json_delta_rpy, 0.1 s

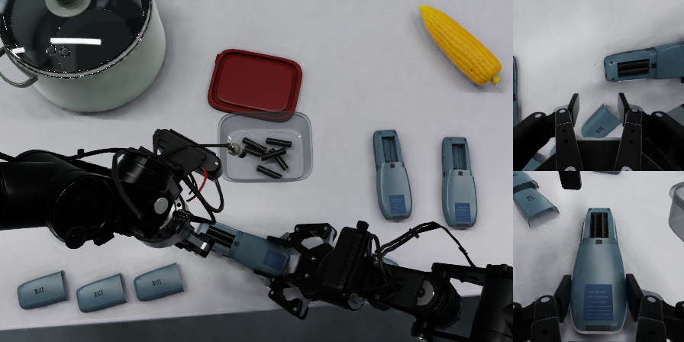R 283 2 20, 30 76 -57, 93 -36 0, 52. L 307 137 60, 2 -3 -100, -49 -87 1, 51. Camera 147 11 877, 30 1 -95, 2 -100 -1

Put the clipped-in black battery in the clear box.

{"right": {"grip": 0.14}, "left": {"position": {"x": 4.6, "y": -11.6, "z": -1.3}, "rotation": {"roll": 0.4, "pitch": 0.3, "yaw": 2.3}}}
